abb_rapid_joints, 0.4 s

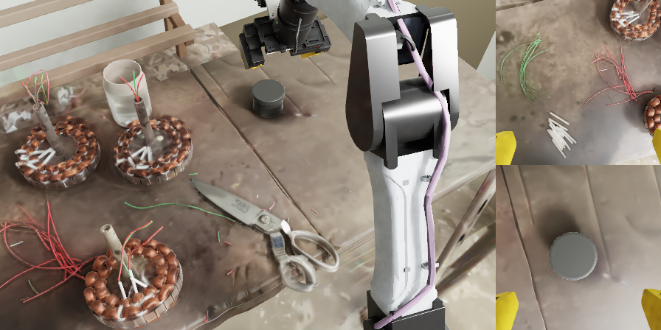R joints -3 121 111 -57 -1 -2, 501 -277 142, 40 -1 -92, -2 -100 0, 86. L joints 12 77 98 -83 7 12, 276 291 307, 48 -2 -88, -2 -100 1, 94. Camera -125 2 702, 58 -21 -78, -33 -94 1
T_ROB_R: MoveAbsJ [-3.3,120.8,110.9,-56.7,-1.0,-1.9], vmax, fine, tool0;
T_ROB_R: g_MoveTo 85.7;
T_ROB_L: MoveAbsJ [12.4,77.1,97.8,-83.1,6.8,11.6], vmax, fine, tool0;
T_ROB_L: g_MoveTo 94.4;

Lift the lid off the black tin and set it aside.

T_ROB_R: MoveAbsJ [-2.5,129.2,117.1,-57.6,-0.3,-0.2], vmax, fine, tool0;
T_ROB_R: g_MoveTo 85.8;
